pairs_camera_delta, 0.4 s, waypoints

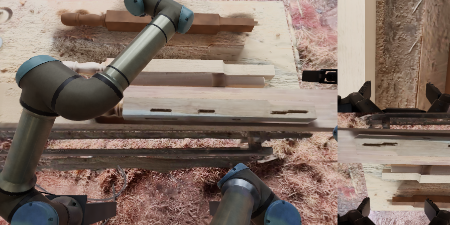R 410 -100 659, -1 -17 99, -100 -1 -2, 87. L -32 -324 1061, -1 45 89, 0 -89 45, 88. Camera 1008, 1 -33 -94

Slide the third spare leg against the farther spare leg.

L: position x=-15 y=-105 z=+40 rotation rx=+15.6 ry=+0.0 rz=+0.2
